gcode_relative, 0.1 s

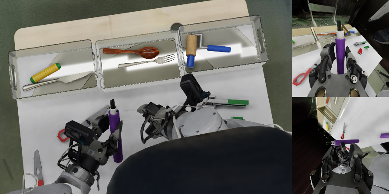R 274 18 252, 34 44 -83, -72 -45 -53, 49. L 278 105 186, 76 -59 -27, -52 -80 30, 29. Camera 187 34 1117, 16 -2 -99, -15 -99 0

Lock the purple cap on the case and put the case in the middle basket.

T1 G91 G1 X-5.5 Y-2.7 Z-5.7 A-1.0 B2.3 C-3.1 S49.3
T2 G91 G1 X0.0 Y0.0 Z0.0 A0.0 B0.0 C0.0 S0.0
